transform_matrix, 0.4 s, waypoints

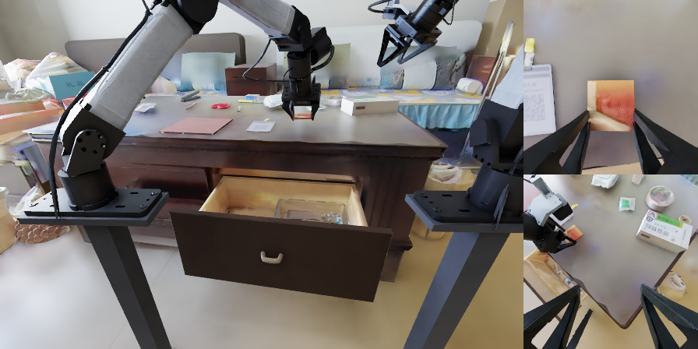R 375 -279 196, 48 33 -81, 59 -81 2, 82. L 419 -65 47, 44 -13 -89, -21 -98 4, 56. Camera -315 8 225, 89 7 -46, 6 -100 -3
right matrix: 0.649 0.587 0.484 0.375 0.482 -0.810 0.335 -0.279 0.588 0.016 -0.809 0.196; gripper: 0.082
left matrix: 0.874 -0.209 0.438 0.419 -0.168 -0.977 -0.131 -0.065 0.456 0.041 -0.889 0.047; gripper: 0.056

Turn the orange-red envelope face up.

right matrix: 0.680 0.577 0.452 0.367 0.472 -0.817 0.332 -0.281 0.560 -0.012 -0.828 0.190; gripper: 0.083
left matrix: 0.896 -0.195 0.399 0.411 -0.183 -0.981 -0.067 -0.054 0.404 -0.013 -0.915 0.015; gripper: 0.053
